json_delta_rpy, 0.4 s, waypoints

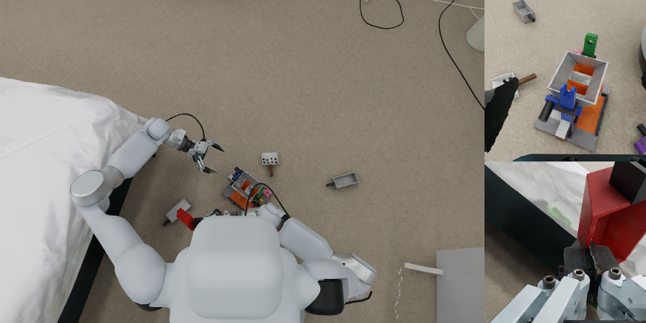R 185 179 434, -11 99 4, 82 7 57, 3. L 460 81 328, -26 -83 -49, -95 30 0, 101. Camera 43 -14 1495, 34 0 -94, 1 -100 0

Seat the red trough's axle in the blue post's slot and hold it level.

{"right": {"position": {"x": -29.7, "y": -9.6, "z": -34.9}, "rotation": {"roll": -12.5, "pitch": -19.7, "yaw": 14.8}, "grip": 0.00}, "left": {"position": {"x": -0.3, "y": 0.3, "z": -0.4}, "rotation": {"roll": 0.0, "pitch": 0.0, "yaw": 0.1}}}
